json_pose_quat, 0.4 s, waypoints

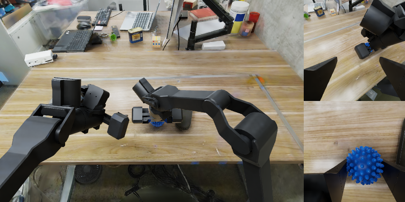R 387 9 33, 44 1 -90, 1 -100 -1, 51. L 295 146 194, 68 -43 -59, -53 -85 0, 86. Camera -75 25 632, 69 0 -73, -1 -100 -2
{"right": {"position": [0.387, 0.009, 0.033], "rotation": [0.005, -0.974, -0.002, -0.225], "gripper": 0.051}, "left": {"position": [0.295, 0.146, 0.194], "rotation": [0.127, 0.857, -0.246, 0.435], "gripper": 0.086}}

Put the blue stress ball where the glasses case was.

{"right": {"position": [0.387, 0.009, 0.031], "rotation": [0.005, -0.974, -0.002, -0.226], "gripper": 0.086}, "left": {"rotation": [0.128, 0.857, -0.247, 0.435]}}
